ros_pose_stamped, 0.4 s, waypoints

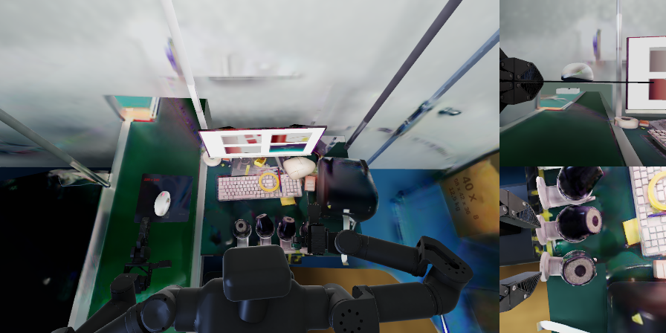R 212 -231 174, 10 -1 -99, -9 -100 0, 68. L 298 439 191, 100 -1 0, 0 0 -100, 2. Camera 61 12 1287, 41 -1 -91, 0 -100 1
right_pose: {position: {x: 0.2119, y: -0.2305, z: 0.1742}, orientation: {x: 0.998, y: -0.045, z: 0.050, w: 0.002}}
right_gripper: {position: 0.0684}
left_pose: {position: {x: 0.2978, y: 0.4390, z: 0.1914}, orientation: {x: -0.497, y: 0.503, z: -0.501, w: 0.499}}
left_gripper: {position: 0.0021}

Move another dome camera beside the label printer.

right_pose: {position: {x: 0.2109, y: -0.2691, z: 0.1486}, orientation: {x: 0.997, y: -0.052, z: 0.050, w: 0.002}}
right_gripper: {position: 0.0696}
left_pose: {position: {x: 0.2978, y: 0.4389, z: 0.1912}, orientation: {x: -0.497, y: 0.503, z: -0.501, w: 0.499}}
left_gripper: {position: 0.0000}
